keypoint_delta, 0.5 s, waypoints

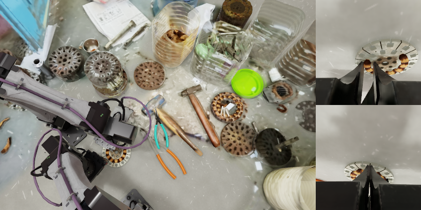R -188 781 52, 13 99 -7, -78 15 61, 0. L -176 781 113, 0 100 -1, 90 -1 -44, 16. Camera 799, 0 94 33, 100 0 0

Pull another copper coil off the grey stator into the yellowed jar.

R498511501503498495503499495 L488483505491500506519500492
